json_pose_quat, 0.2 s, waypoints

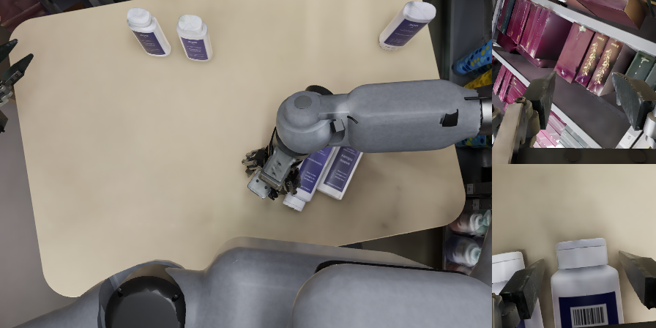R 183 77 18, -32 15 -94, 41 91 0, 72. L 349 519 258, 80 -60 -8, 52 75 -40, 52. Camera 146 117 1045, 7 0 -100, 11 -99 0
{"right": {"position": [0.183, 0.077, 0.018], "rotation": [0.173, -0.207, -0.962, -0.040], "gripper": 0.072}, "left": {"position": [0.349, 0.519, 0.258], "rotation": [0.586, 0.083, 0.729, -0.344], "gripper": 0.052}}

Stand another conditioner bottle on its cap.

{"right": {"position": [0.212, 0.065, 0.018], "rotation": [0.170, -0.209, -0.962, -0.039]}, "left": {"rotation": [0.586, 0.084, 0.729, -0.343]}}
